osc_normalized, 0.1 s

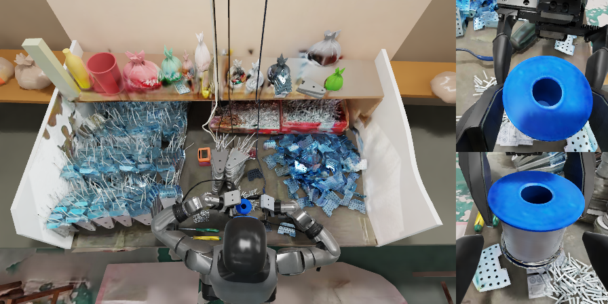R 203 -19 110, 3 95 -31, 100 -4 -1, 81. L 205 -2 131, 6 -84 -54, -100 -9 3, 61. Camera -107 45 1157, 47 2 -88, 4 -100 0

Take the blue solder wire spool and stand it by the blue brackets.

[0.000, 0.012, 0.000, 0.000, 0.000, 0.000, -0.99, -0.003, 0.000, 0.002, -0.006, 0.002, 0.000, 0.51]
